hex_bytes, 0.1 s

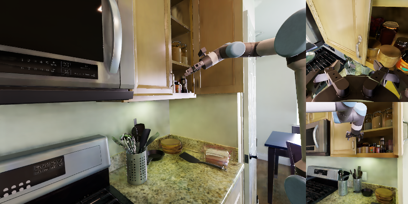R 216 -142 861, -88 46 10, 13 3 99, 85. Camera 493, 0 4 100, 100 4 0

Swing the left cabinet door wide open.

8008008007FC7F5805005
